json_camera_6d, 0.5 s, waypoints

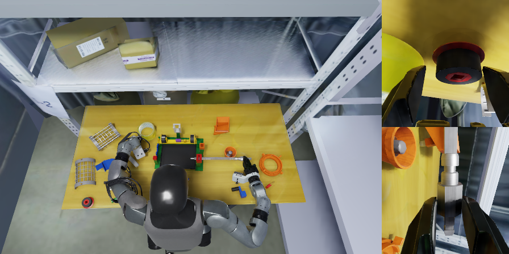R 261 157 1030, -19 -70 68, -7 -69 -72, 22. L -314 78 1176, -25 1 97, -87 42 -23, 58. Camera 1116, 2 -46 -89
{"right": {"position": [0.261, 0.157, 1.030], "rotation": [-0.980, 0.185, -0.076, -0.073, -0.685, -0.725], "gripper": 0.022}, "left": {"position": [-0.314, 0.078, 1.176], "rotation": [0.413, 0.905, 0.097, -0.875, 0.425, -0.234], "gripper": 0.058}}

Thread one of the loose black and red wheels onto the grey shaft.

{"right": {"position": [0.261, 0.157, 1.030], "rotation": [-0.980, 0.184, -0.076, -0.072, -0.685, -0.725], "gripper": 0.000}, "left": {"position": [-0.325, 0.076, 1.177], "rotation": [0.440, 0.890, 0.120, -0.861, 0.457, -0.224], "gripper": 0.058}}
